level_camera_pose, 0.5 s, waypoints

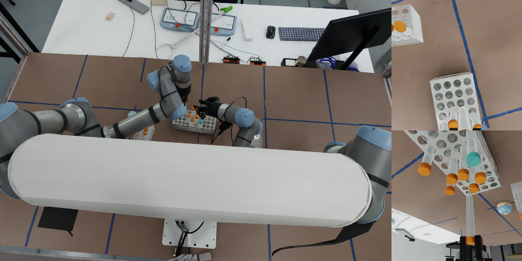R 17 1122 655, -65 55 53, -63 0 -77, 36. L -58 1169 701, -1 100 0, 34 0 94, 20. Camera 1394, 0 91 42, 100 0 0
R504781414435555553437500423036 L486792425499600500534500594020

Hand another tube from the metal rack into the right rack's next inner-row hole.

L499769418500600500563500577000
